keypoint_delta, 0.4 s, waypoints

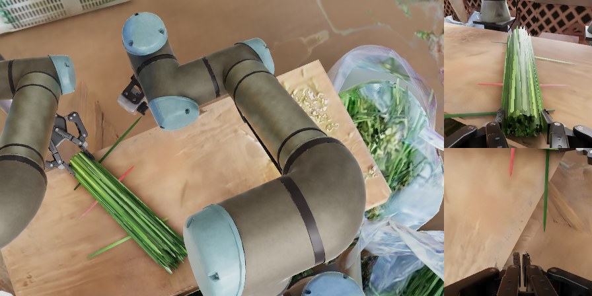R -128 1270 528, 0 100 0, -79 0 61, 5. L -309 1335 419, 61 54 -58, -69 0 -73, 46. Camera 1353, 0 95 32, 100 0 0

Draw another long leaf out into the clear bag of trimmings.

R482515496513500491489501509 L500500500503500503497500497
